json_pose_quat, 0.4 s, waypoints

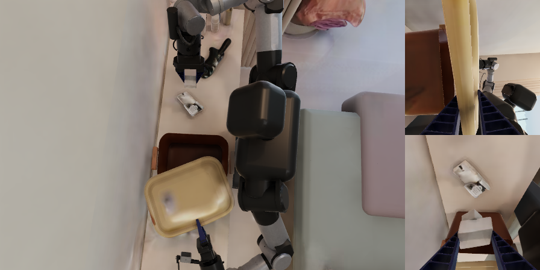R 300 -215 258, -2 34 -94, -99 -12 -3, 50. L 199 344 232, 47 -88 11, -4 11 99, 27. Camera 200 178 1227, 2 -17 -98, -99 -13 0
{"right": {"position": [0.300, -0.215, 0.258], "rotation": [0.126, -0.738, 0.651, 0.122], "gripper": 0.050}, "left": {"position": [0.199, 0.344, 0.232], "rotation": [0.725, 0.645, 0.167, 0.177], "gripper": 0.027}}

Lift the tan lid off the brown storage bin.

{"right": {"gripper": 0.008}, "left": {"position": [0.094, 0.460, 0.237], "rotation": [0.639, 0.597, 0.332, 0.354], "gripper": 0.000}}
